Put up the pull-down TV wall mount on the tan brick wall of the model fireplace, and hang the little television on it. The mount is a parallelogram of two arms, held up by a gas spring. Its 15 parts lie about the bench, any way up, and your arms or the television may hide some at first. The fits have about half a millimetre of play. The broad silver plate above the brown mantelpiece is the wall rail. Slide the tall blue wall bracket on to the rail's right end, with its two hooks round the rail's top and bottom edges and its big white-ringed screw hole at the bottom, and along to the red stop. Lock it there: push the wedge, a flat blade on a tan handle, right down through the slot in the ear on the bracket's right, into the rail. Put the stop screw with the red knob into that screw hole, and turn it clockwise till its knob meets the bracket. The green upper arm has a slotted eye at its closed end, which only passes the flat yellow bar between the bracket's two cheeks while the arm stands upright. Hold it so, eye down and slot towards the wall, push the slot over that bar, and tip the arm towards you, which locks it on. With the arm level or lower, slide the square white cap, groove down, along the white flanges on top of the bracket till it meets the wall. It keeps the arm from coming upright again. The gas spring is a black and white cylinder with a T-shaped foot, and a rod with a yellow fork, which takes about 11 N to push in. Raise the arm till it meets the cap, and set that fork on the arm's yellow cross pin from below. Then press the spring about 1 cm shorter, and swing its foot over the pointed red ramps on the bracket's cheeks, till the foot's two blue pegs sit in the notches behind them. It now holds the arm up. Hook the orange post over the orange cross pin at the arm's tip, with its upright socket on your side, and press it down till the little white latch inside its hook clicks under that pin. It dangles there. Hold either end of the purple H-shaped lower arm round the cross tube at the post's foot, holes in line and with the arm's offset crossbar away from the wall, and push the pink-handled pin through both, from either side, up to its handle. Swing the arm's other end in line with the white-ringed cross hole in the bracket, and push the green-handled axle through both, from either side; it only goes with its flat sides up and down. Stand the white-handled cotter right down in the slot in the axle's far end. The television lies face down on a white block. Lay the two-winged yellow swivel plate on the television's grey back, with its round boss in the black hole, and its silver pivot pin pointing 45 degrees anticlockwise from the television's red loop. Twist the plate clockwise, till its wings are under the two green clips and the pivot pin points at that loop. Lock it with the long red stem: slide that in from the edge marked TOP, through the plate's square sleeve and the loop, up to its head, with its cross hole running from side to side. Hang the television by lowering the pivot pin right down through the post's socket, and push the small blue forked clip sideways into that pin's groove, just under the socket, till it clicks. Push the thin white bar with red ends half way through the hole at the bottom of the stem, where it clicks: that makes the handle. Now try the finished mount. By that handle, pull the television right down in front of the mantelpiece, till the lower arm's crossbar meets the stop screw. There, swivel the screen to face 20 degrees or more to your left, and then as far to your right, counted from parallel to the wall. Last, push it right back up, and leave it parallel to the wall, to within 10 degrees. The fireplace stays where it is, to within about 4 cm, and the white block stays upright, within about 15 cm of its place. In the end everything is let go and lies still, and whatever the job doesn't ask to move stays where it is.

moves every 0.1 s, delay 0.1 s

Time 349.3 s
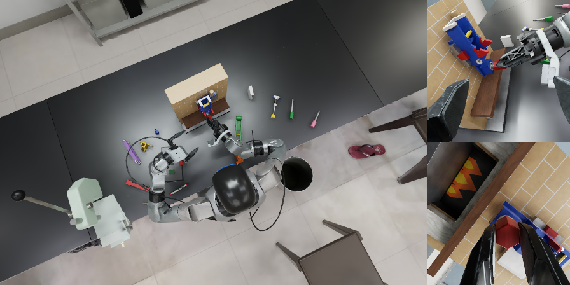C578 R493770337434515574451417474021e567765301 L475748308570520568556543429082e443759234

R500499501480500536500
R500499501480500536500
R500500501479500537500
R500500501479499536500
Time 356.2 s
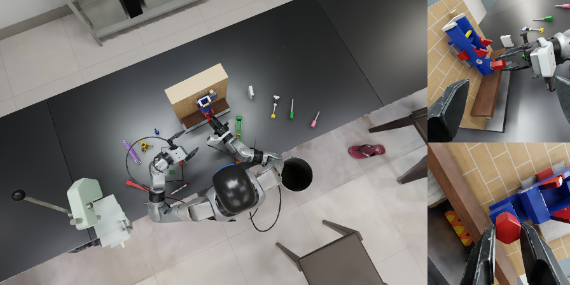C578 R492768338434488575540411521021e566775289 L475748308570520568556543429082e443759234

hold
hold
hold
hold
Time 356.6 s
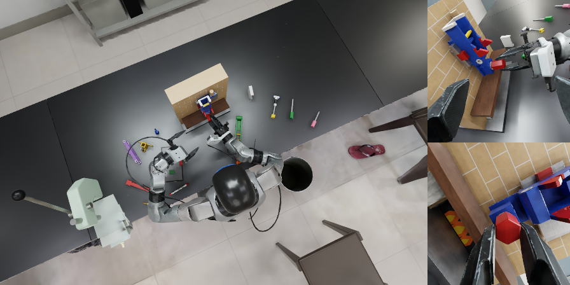C578 R492768338435489575540411521021e566775289 L475748308570520568556543429082e443759234

R500500499500499501516
R500500499500499501516
R500500499500499500510
hold
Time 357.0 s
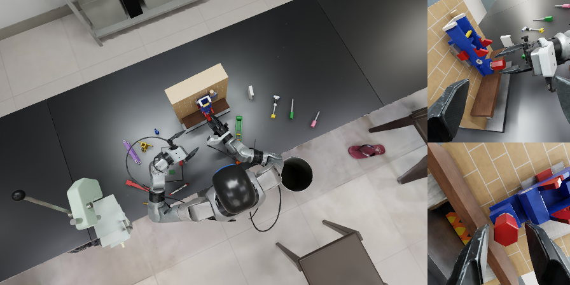C578 R492768338434488575541411522035e566775289 L475748308570520568556543429082e443759234

hold
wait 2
R500500500508500487500
R500500500515500474500
R499499500520500465500
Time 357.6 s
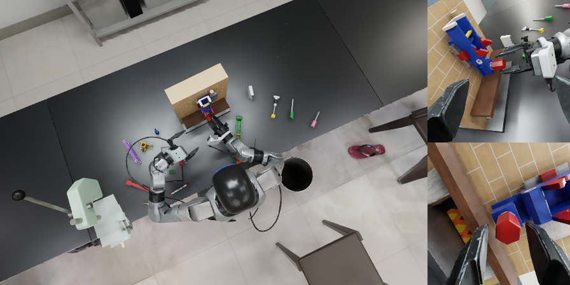C578 R492769338433491574532407518035e567773290 L475748308570520568556543429082e443759234

R499500499520501464500
R500501499521501464500
R501500499521501464500
R502500500522501463500
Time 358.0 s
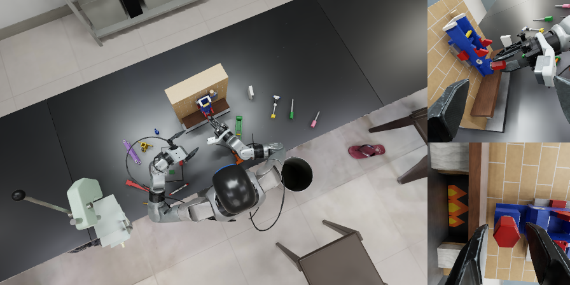C578 R492769338431505572488401495035e567766300 L475748308570520568556543429082e443759234

R501500500522501463500
R502501501522501463500
R502501501522501463500
R502501502522501462500
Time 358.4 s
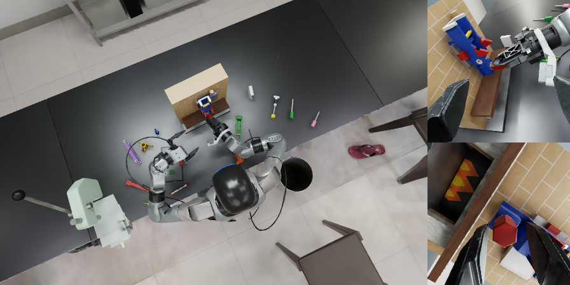C578 R493770338435517574447420472035e565757307 L475748308570520568556543429082e443759234

R502500502522501462500
R502501503522501462500
R502501503522501462500
R502500504523501462500e481474512
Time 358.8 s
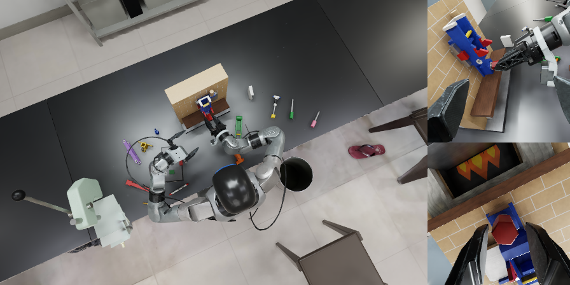C578 R493770338445526579419461456035e561749312 L475748308570520568556543429082e443759234

R502500503522501462500e478474511
R503501503515501475495
R505504504506502487495
R504501505502502496492
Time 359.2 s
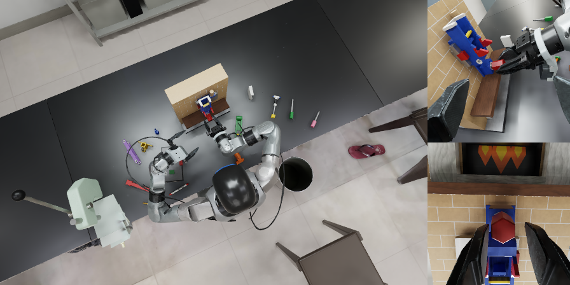C578 R494770338453527584413503451033e555742315 L475748308570520568556543429082e443759234

R501497505501502499492
R500496505502501500492
R500495505502501501492
R500495505502501501492
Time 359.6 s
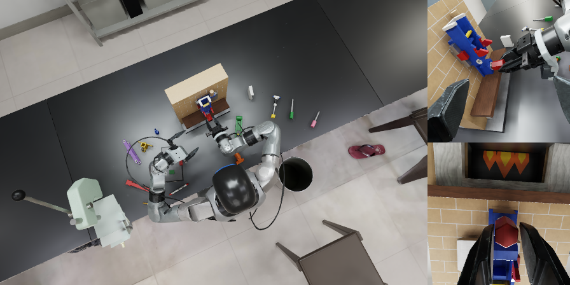C578 R494771338455529584413505451022e555742315 L475748308570520568556543429082e443759234

R500495505502501501492
R500495505502501501495
R500495505502501501495
R500495504495501514506
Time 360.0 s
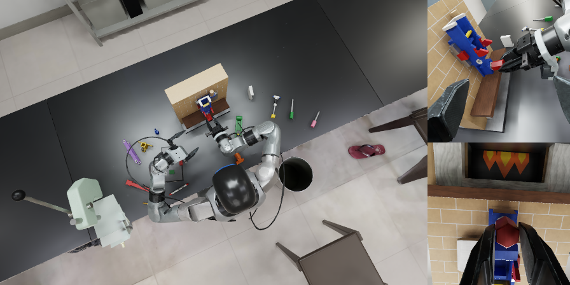C578 R494771338455529584413505451021e556743315 L475748308570520568556543429082e443759234

R499495504488502527500
R499495504482502536500
R499495504481501538500
R499495504481501539500
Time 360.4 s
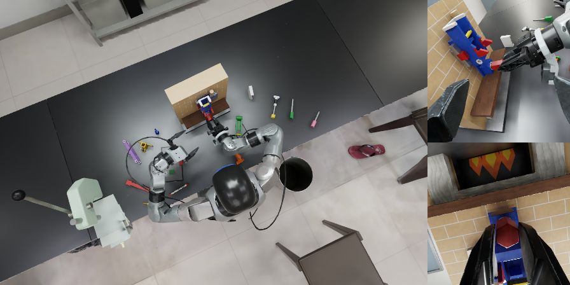C578 R494771338447527580416471454021e560747313 L475748308570520568556543429082e443759234

R499494504481502539500
R499495505481502538500
R500495505481502538500
R500496505480502538500
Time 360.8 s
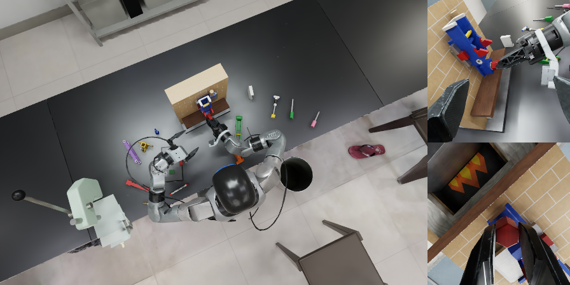C578 R493770338436519575440427467021e564755308 L475748308570520568556543429082e443759234

R501497505480501537500
R501497504480501537500
R501497504479501537500
R501498504479501537500
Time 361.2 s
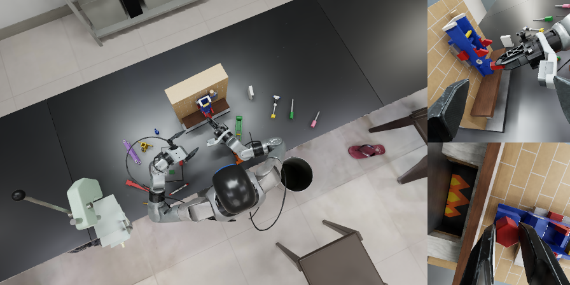C578 R492769337430503572487401492021e566765301 L475748308570520568556543429082e443759234

R501498504479501537500
R501499504479500537500
R502500505479500537500
R502500505486501524500
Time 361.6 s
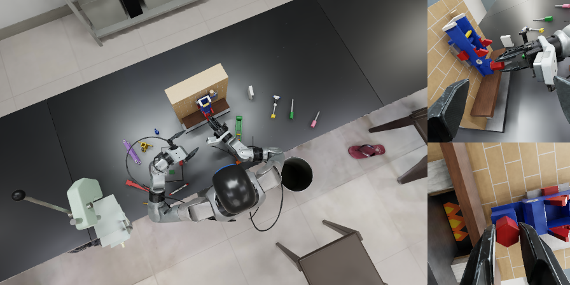C578 R491768337432491573527405513021e566771294 L475748308570520568556543429082e443759234

R502501504493501510500
R502502503
R502501503
R501501503
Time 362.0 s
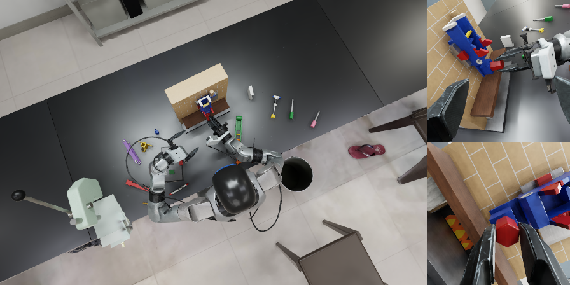C578 R491768338434487574541411521021e566774291 L475748308570520568556543429082e443759234

R501502503
R502502503
R501502503
R501502503499501500516
R501502503499501500516
R500500501500500500510
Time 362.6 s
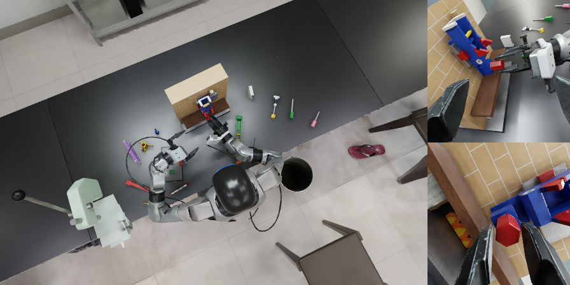C578 R492768339434488574540411522030e566774291 L475748308570520568556543429082e443759234

hold
hold
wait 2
R499499500507500487500
R500500500514500474500
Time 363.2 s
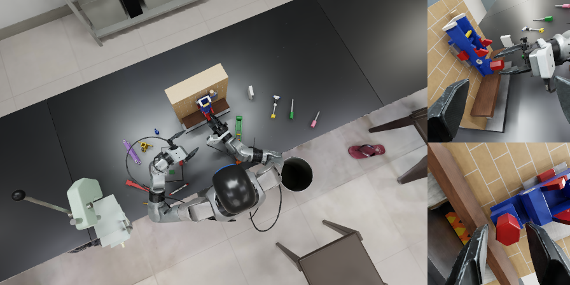C578 R492769339434489574538410521036e566773292 L475748308570520568556543429082e443759234

R500499498520500465500
R500501497520501464500
R501501498520501464500
R502502498520501464500
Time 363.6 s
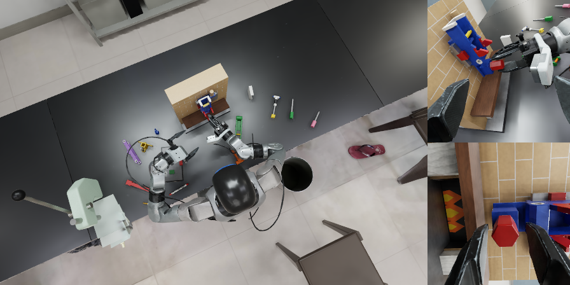C578 R491769339431501572499400500035e566766299 L475748308570520568556543429082e443759234

R502502498520501464500
R501502498521501464500
R502502500521501463500e490472520
R503503501522501462500e490472518
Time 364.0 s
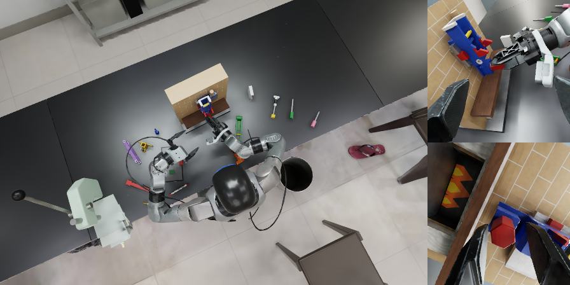C578 R492769339434514573456413477035e564757307 L475748308570520568556543429082e443759234

R503504500521501462500
R504505500521501462500
R504503502521501462500
R503502502522501462500
